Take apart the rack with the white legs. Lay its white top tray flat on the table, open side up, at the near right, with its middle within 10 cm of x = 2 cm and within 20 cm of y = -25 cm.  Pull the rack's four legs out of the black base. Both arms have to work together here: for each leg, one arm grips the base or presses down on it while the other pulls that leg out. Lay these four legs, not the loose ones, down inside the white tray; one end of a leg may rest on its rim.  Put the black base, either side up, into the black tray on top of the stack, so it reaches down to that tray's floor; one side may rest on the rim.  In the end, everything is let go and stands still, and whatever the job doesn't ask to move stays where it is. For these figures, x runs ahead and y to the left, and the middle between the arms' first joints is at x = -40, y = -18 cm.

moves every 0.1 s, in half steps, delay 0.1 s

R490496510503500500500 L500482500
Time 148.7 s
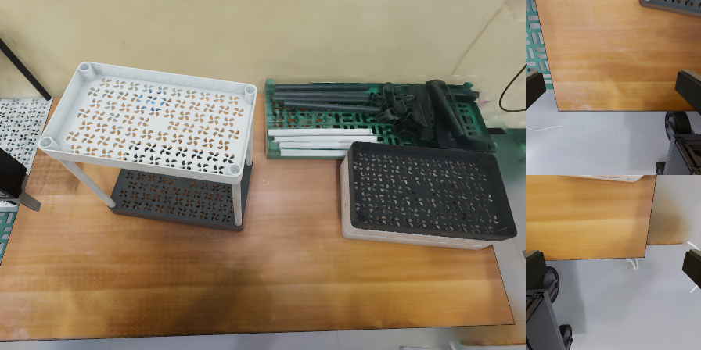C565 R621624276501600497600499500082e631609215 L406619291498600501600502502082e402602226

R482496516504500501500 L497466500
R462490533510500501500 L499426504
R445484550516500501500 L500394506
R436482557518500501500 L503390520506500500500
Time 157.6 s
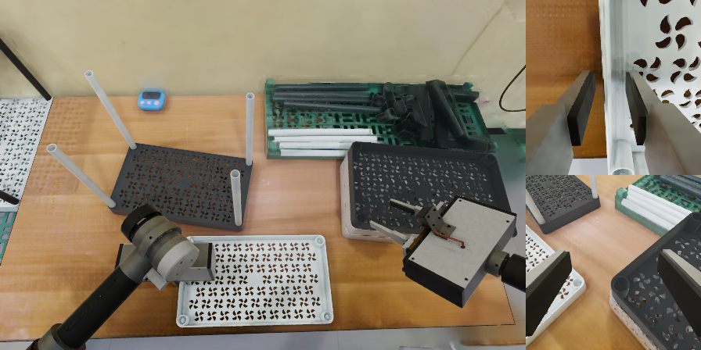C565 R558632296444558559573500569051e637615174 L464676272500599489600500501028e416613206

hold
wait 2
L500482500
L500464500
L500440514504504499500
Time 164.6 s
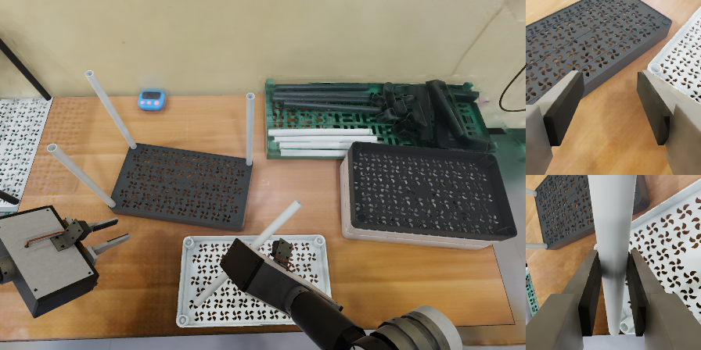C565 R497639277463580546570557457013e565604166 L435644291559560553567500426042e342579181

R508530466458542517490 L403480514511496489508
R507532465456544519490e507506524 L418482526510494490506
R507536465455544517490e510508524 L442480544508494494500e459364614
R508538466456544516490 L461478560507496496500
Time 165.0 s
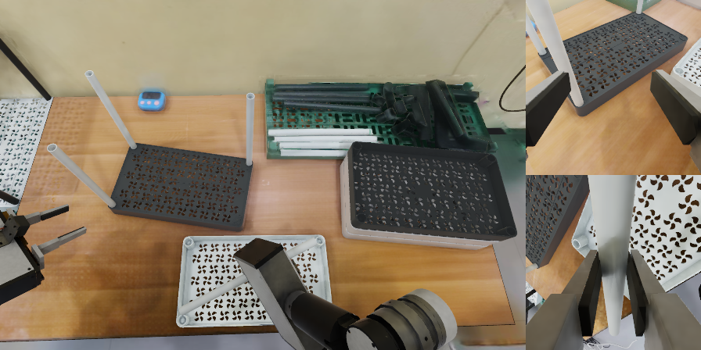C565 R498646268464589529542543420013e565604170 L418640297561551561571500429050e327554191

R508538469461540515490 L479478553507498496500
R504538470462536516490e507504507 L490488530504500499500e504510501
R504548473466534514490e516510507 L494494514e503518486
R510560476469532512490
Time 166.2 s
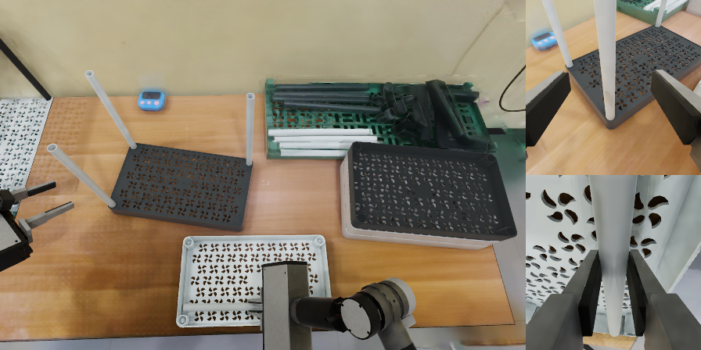C565 R501675260457590510502511401013e576610175 L415636304562547563572500430050e326549197

hold
hold
R500500500500500500515
R500500500500500500515
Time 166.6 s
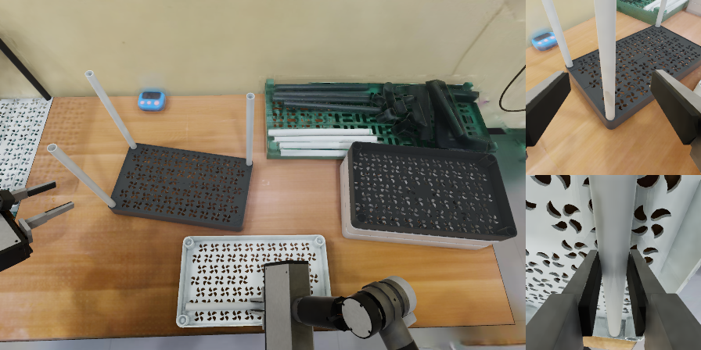C565 R501675260457590510501511401020e578611176 L415636304562547563572500430050e326549197

R500500500500500500508
hold
hold
hold
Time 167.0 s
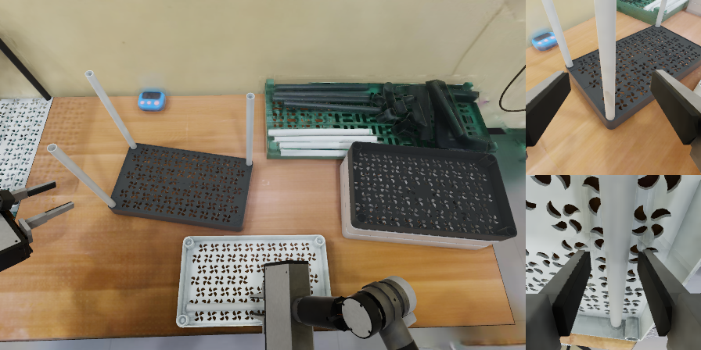C565 R501675260457590510501511401027e578611176 L415636304562547563572500430050e326549197

R499482499
R500464500
R497438511506492497500e520508537
R495420523510484496500e527510558
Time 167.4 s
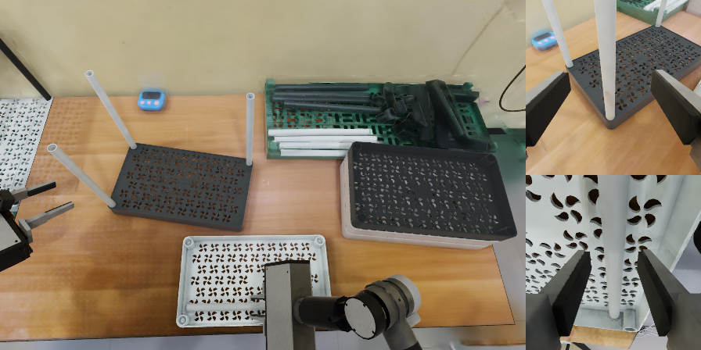C565 R500667259457590508504511401027e578611179 L415636304562547563572500430050e326549197

R489448554524466490494
R481478577537452485494
R480490586539448483493
R481496591541444481494e532490610 Le501508493
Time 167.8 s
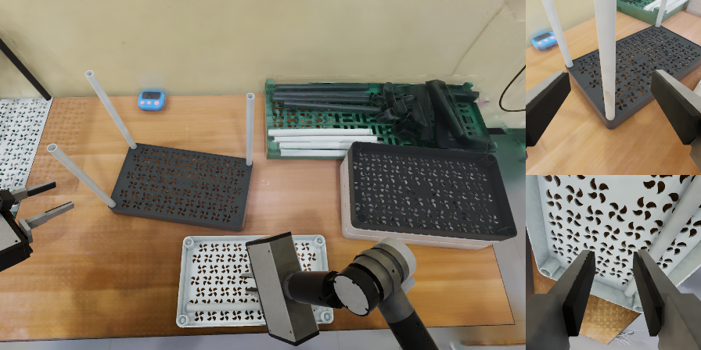C565 R496660274462591517537532413017e583611196 L415636304562547563572500430050e326549197

R480496592542442483493e536484609 Le500508492
R483498595544442481495
R481496591542444480500
R481496591541444481500
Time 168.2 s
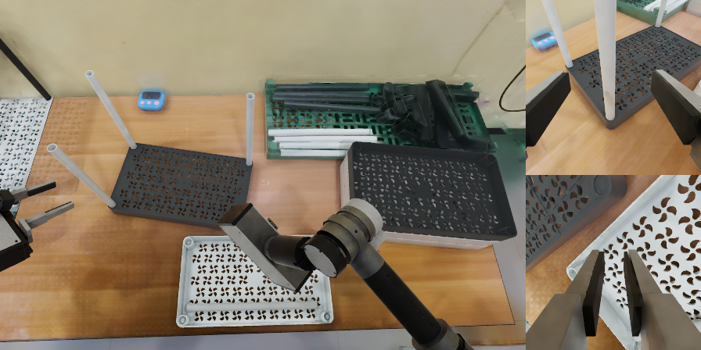C565 R491659293464588530575547453011e587607216 L415636304562547563572500430050e326550196

R480500586539446483494
R481504582537450483494
R479524564525466488496 L507508510500500500495
R481544548514482494500 L512516520500500500495
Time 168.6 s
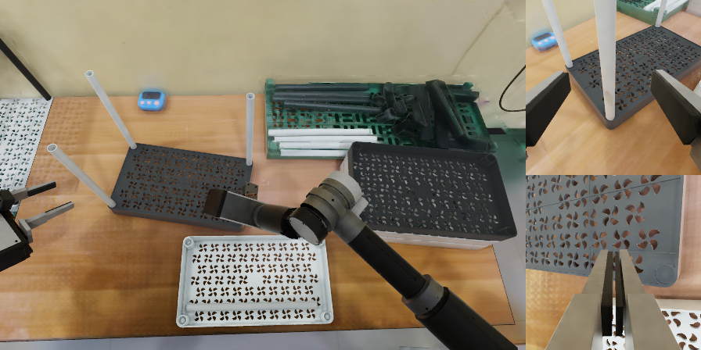C565 R487661312461583540589545495000e588602227 L415637305561547563572500430047e327552197

R486544523506492497500 L519516524
R496536507 L521516524
R503526497e504498507 L526516525
R506520491e511500506 L529518528
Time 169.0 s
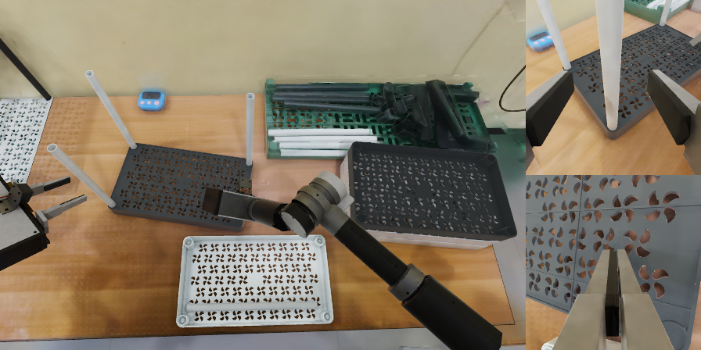C565 R484670313460583540590544499000e586600230 L419641310561547563572500430046e330557200

R507514496 L521514521
R504508496 L513508513
R503506497 L506502506
R503504500
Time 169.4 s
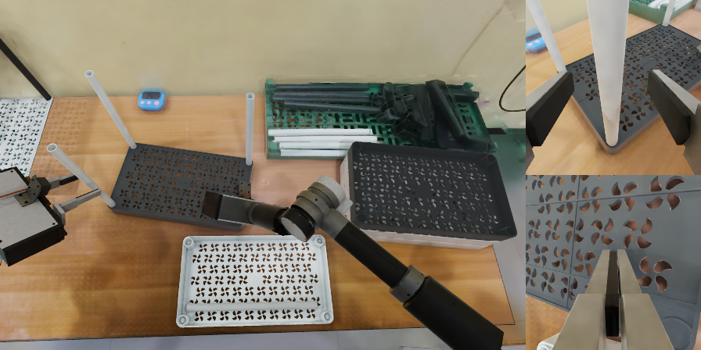C565 R484670313460582541590544500000e587600230 L422643313562547564572500430046e332561203

Le503508494
Le503508494
hold
hold
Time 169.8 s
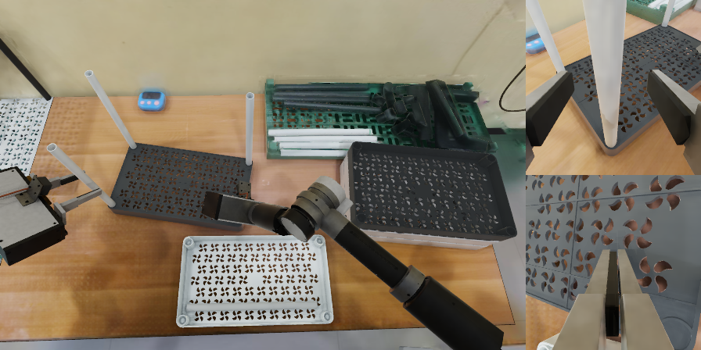C565 R484670313460582541590545500000e587600230 L422643313562547563572500430046e333562202

hold
hold
L500500500500500500485
L499500501500500500485
L500500503500500500467
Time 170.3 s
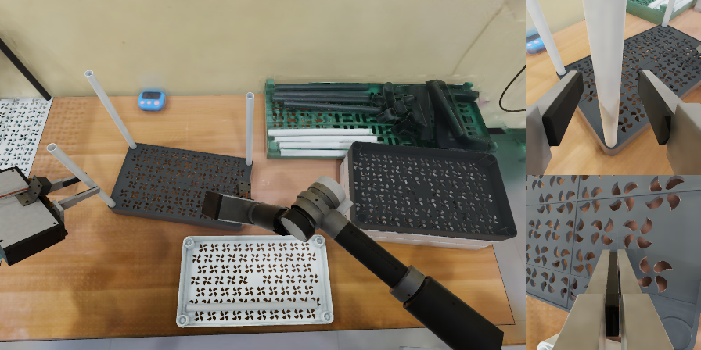C565 R484670313460582541590545500000e587600230 L422643313562547563572500430031e333562202

L500500500500500500470
L500500500500500500488
L500500500500500500488
L500500500500500500488
L500494500
L500486500
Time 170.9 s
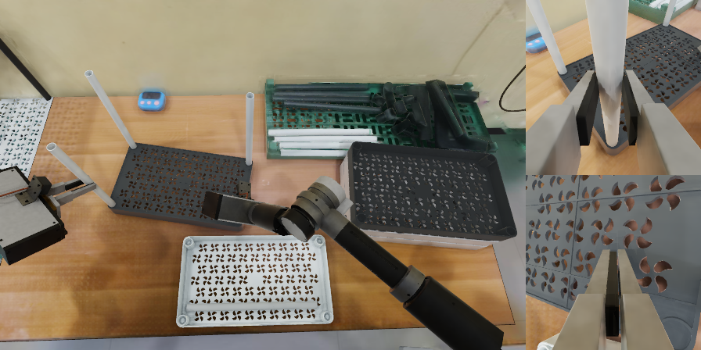C565 R484670313460582541590545500000e587600230 L422643314561547563572500430013e332561202

L500476500
L500468500
L500462500
L500458500
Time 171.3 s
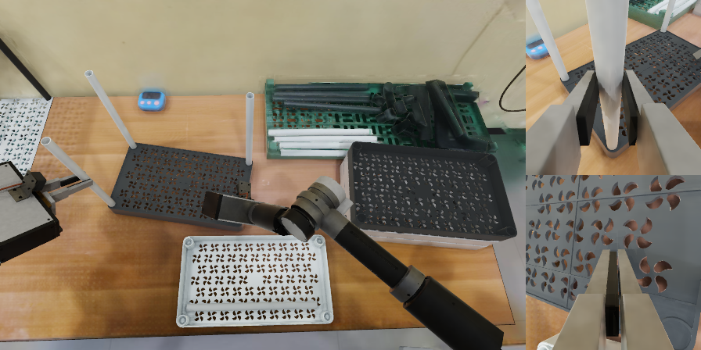C565 R484670313460582541590545500000e587600230 L423636314562547563572500430013e331559201

L499476501
L499494501
hold
hold
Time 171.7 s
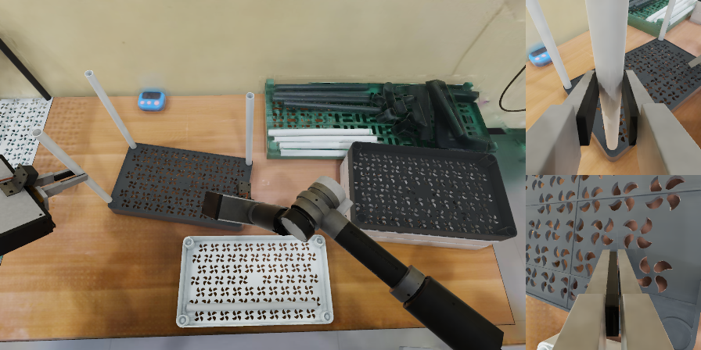C565 R484670313460582541590545500000e588600230 L422633314562547563572500430013e332561199

hold
R503488497 L511500497494492497490
R504476496 L525500494487486493490
R508452497503496500500 L554500485474474483490
R516430496508494500500 L572498484463462481490
R533438501523482500514 L586492481460456475490
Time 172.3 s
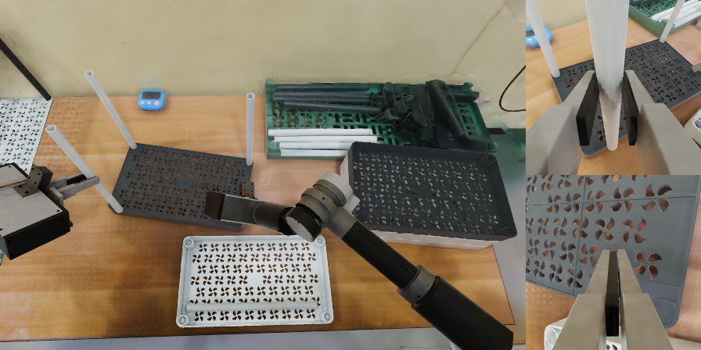C565 R487661311460582542590543503000e594602230 L432634311553556564583482448013e344580190

R544454501533472501509 L590490482460454475490
R558466501540466500506 L592492481460456475490
R562468502544462498505 L593494482459456474490
R565470508544462498509 L592502481457456475490
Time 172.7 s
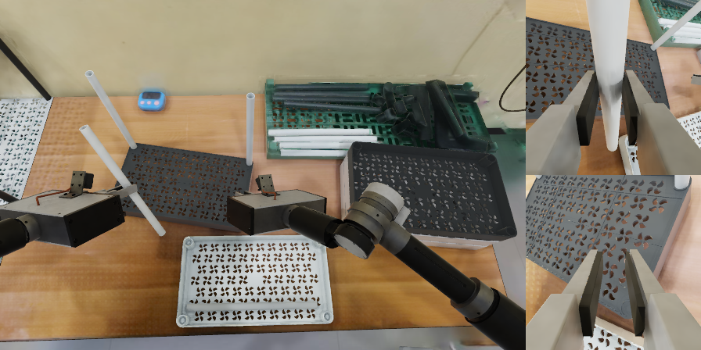C565 R497651312447567552585537538014e614605229 L449635306541569560589456491013e375606187

R564472506542462500508e609502481 L592504481457456475490
R557476514540468500509e589496484 L586510478457456475490
R547480521535472501508 L583514478459458476490
R534478542535472501511 L578522475460458478490
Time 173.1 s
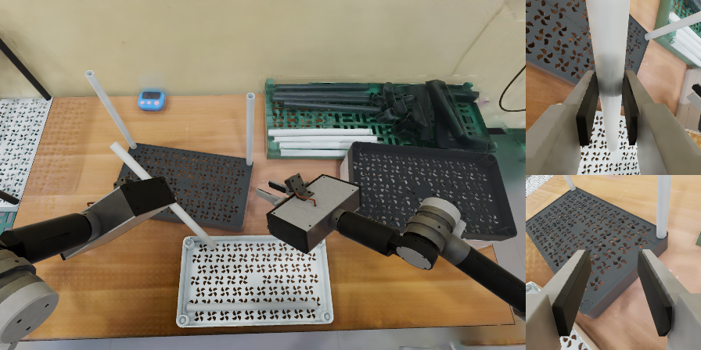C565 R507644314431549554569521569029e634602229 L466638301535580548575445537013e404615192

R528478563537472500509e552436570 L575526475460456478490e629506506
R511480575531476500510e503468542 L575530472456456476490e617500506
R501486585525484503508 L572532472456456476490
R495488574520488505505 L569536472457456478490
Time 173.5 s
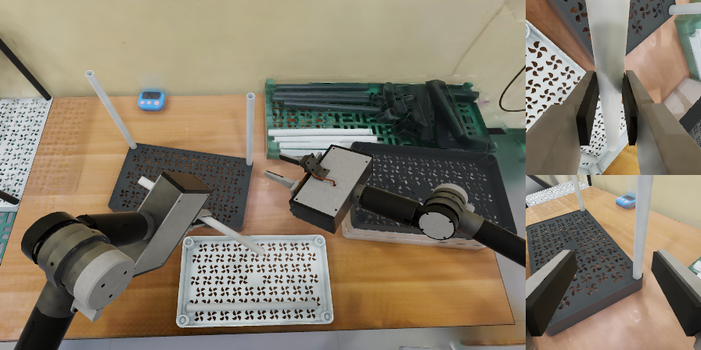C565 R510640326423538551557505582046e639596237 L482645295536588532546454576013e427616194

R498488568517492505500e427546463 L572536472459456476490e552490509
R500492548513496504500e439542462 L568538474460458478490e530492512
R500498517e464526473 L559540474460462481490
L552548478466468483490
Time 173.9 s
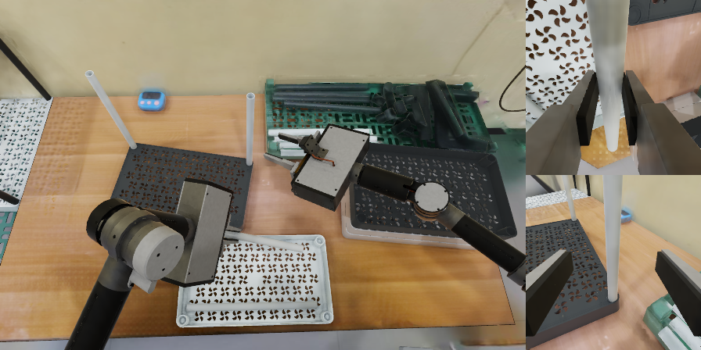C565 R510639334420533550553499585049e631601233 L496654289543589516511477597013e438614194

L542556483474474486490e503500500
L523570488486486492490e463508503
Re481514482 L501584496
Re479516479 L497562497
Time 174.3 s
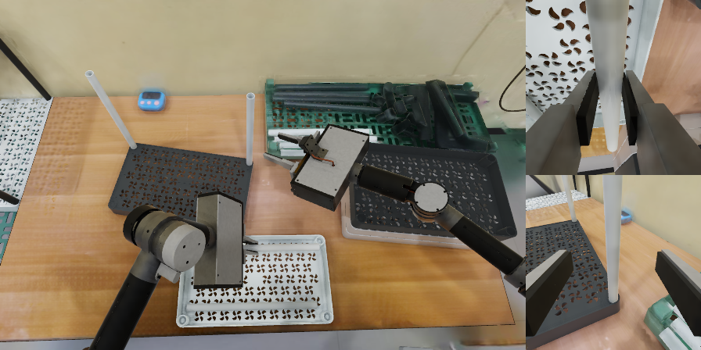C565 R509638334420533550553499585049e629602231 L502669287547587511498488599013e438614195

L497538497e456506513
L499524499e444506520
L494518500
L497508500
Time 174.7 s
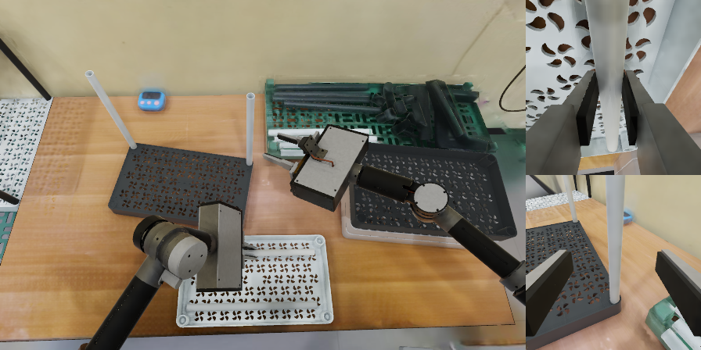C565 R509639334420532550553500585049e627604229 L502675286547588511498489599013e432615196

Le489500506
Le489500506
hold
hold
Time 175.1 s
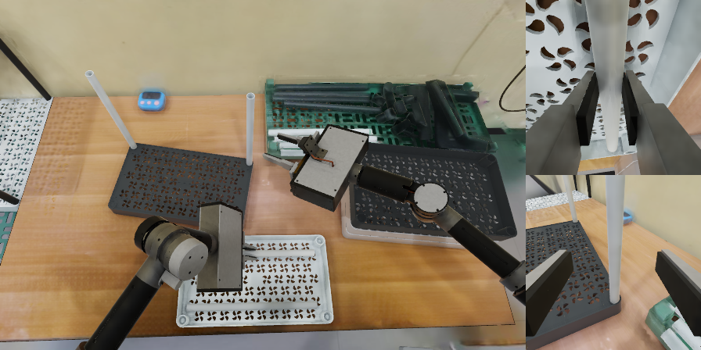C565 R509639334420532550553500585049e627604229 L502675286547588510498489599013e430615197

hold
L500500500500498500516
L500500500500498500516
L501500499500500500508
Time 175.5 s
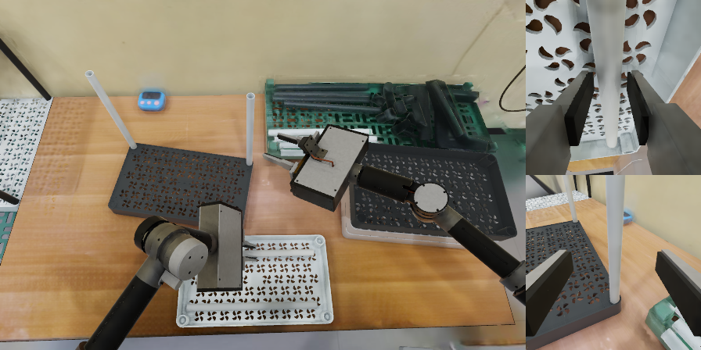C565 R509639334420532550553500585049e627604229 L502675286547588511498489599029e430615197

hold
hold
hold
L499484501
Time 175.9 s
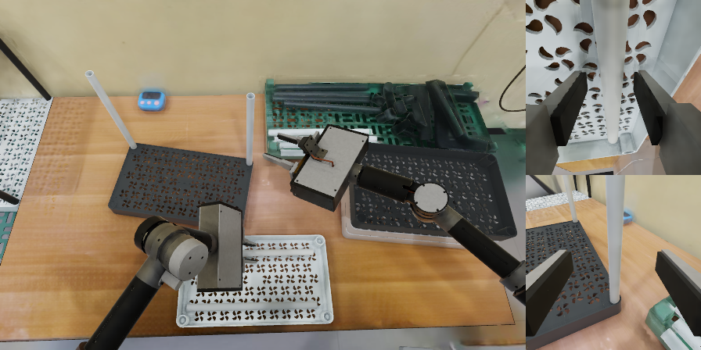C565 R509639334420532550553500585049e627604229 L502675286547588511498489599029e430615197

L500466500
L493440507503506503500e471496527
L487422513507510504500e459494541
L464446534520526514494
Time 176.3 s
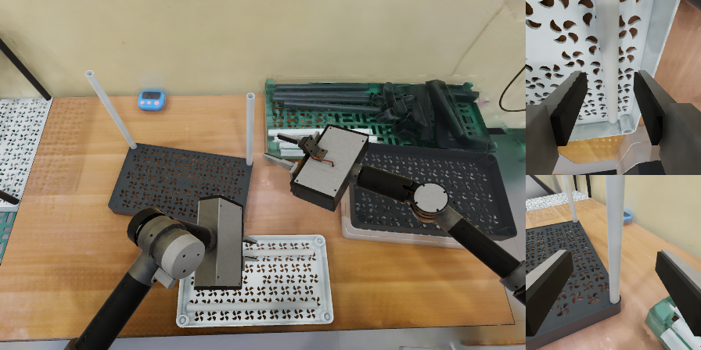C565 R509639334420532550553500585049e627604229 L500663287546588511502487599029e425614201

Re490506493 L445476547530540521494
Re489506492 L431490556534544525493
L424498560536548527494
L424498560536550527493
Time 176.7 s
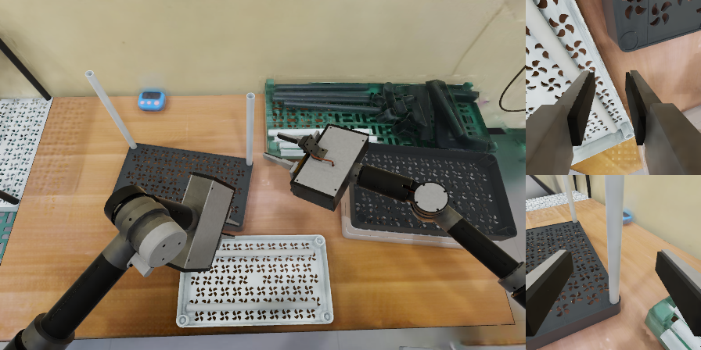C565 R509638334420532550553500585049e626605228 L487660298535591520538466586017e412611211

L424496560537548528494
R494498500499504499500 L423498562537548528495
R493500501496508496500 L426498559536550527500
R487500502494516492500 L428502556533546527493
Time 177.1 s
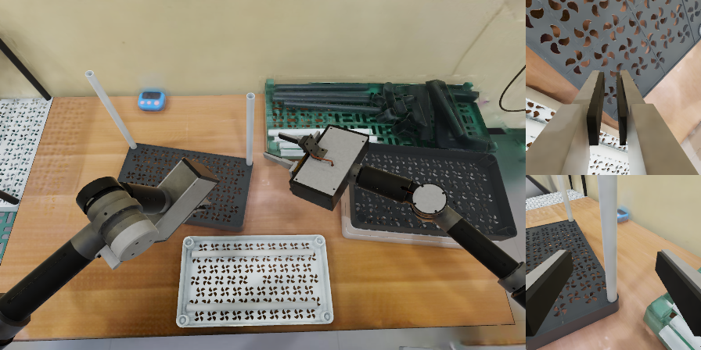C565 R508639334422535552556501583049e625605228 L472659312527590535574457552006e396606217

R480498503493524487500e463514483 L434506553531542525495e442476508
R476498507494522489495e432526467 L461526546521528515500e475490503
R473502516494520494495e422520471 L485546536510512507500
R470506519496510499500 L496542518504504504500
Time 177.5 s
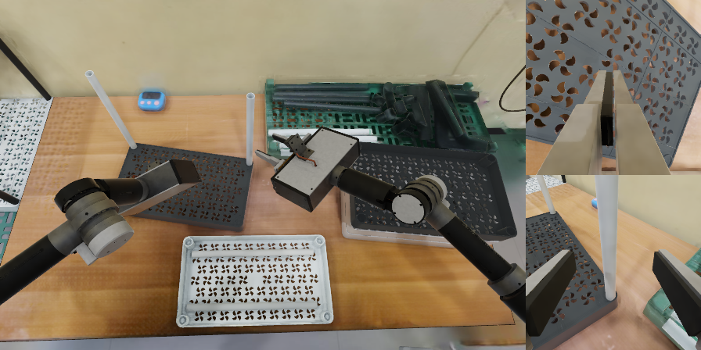C565 R504639336434542562568499573045e618606227 L463664322525586544588461527000e388603219

R472510520 L501536507
R473516519 L501526499
R475514523 L496518493
R482510516 L496514493
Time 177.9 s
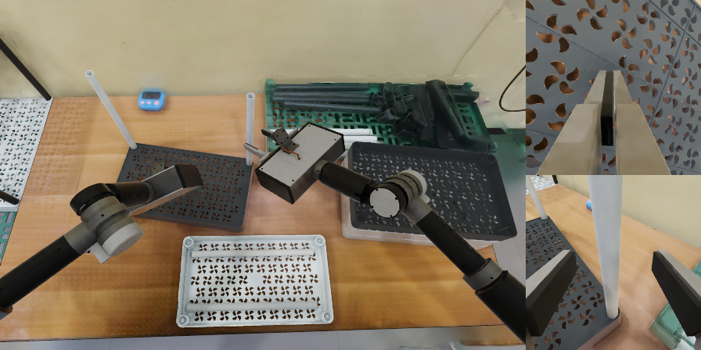C565 R499643341435544562570501572045e610605229 L463670323524586545588461527000e389603219

R489506509 L499508496
R494502506 L499504499
hold
hold
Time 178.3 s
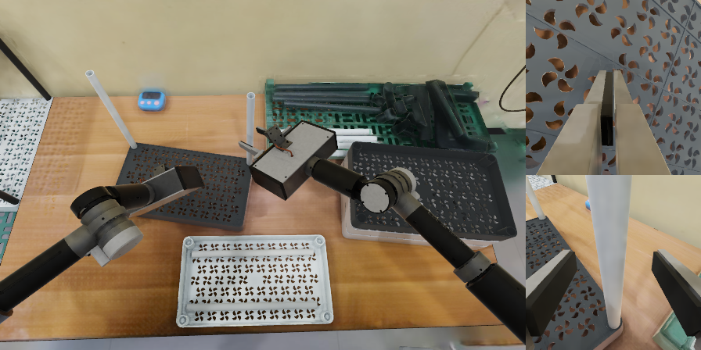C565 R498643342435544562570501572045e608604231 L463670323525586545588460526000e389603219

hold
hold
R499500499500500500485
R496500499500500500485
R497500500500500500467
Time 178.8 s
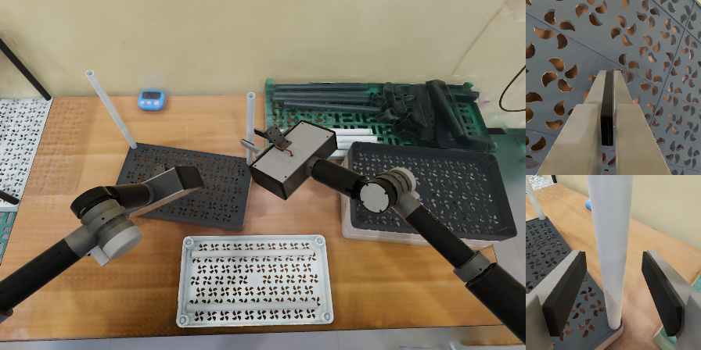C565 R497643342435543562569500572030e608604231 L463670323525586545588460526000e389603219

R500500500500500500470
R500500500500500500487
R500500500500500500487
R500500500500500500487
R500492500
R500486500
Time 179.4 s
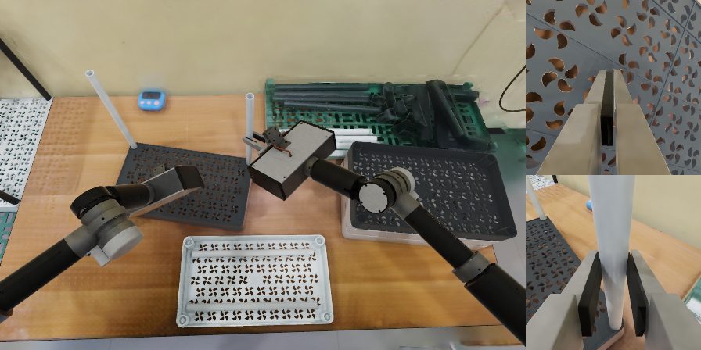C565 R497643342435544562569500572013e608604231 L463670323525586545588460526000e389603219

R500476500
R501468501
R501462501
R500458500
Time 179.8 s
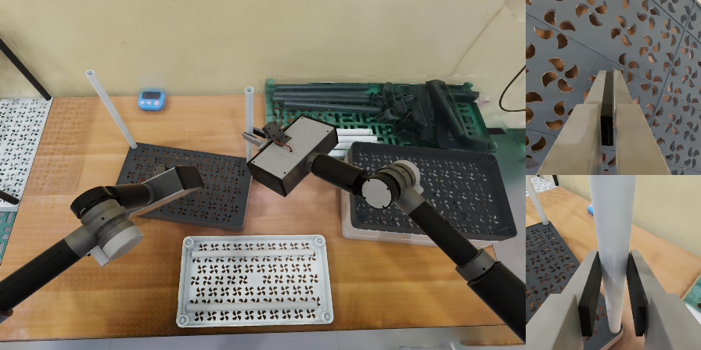C565 R496637342435544562569500572013e608604231 L463670323525586545588460526000e389603219

R500476500
R501494501
hold
hold
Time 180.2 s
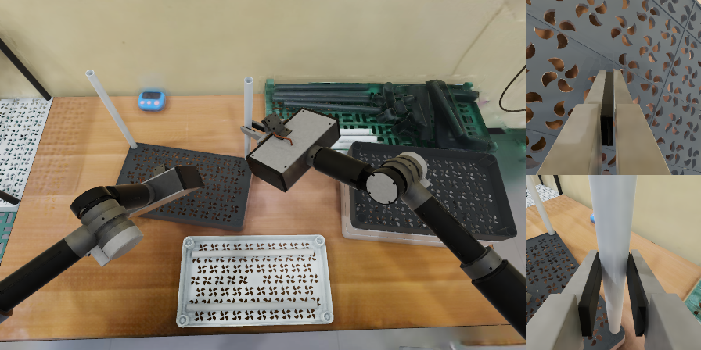C565 R496633342435543562569500572013e606605229 L463670323525586545588460526000e388603219

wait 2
R500500489494508503490 L499488496
R500500477486514506490 L497476494
R501498453473526513490 L490452496501504501500
R502498435462538519490 L486430494504506501500
R499498426456542522490 L465440496518518507514
